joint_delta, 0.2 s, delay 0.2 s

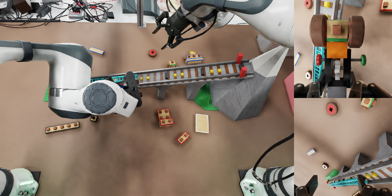R joints 44 23 -15 -97 47 128 55, 577 -74 267, 0 57 -82, -80 -50 -34, 76. L joints -64 -1 4 -137 44 139 -21, 337 109 200, 48 6 -87, -83 -29 -48, 47. Camera -1 -5 847, 45 -3 -89, 0 -100 3

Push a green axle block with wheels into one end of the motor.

R489653503657358500211499 L536614486511086594888460
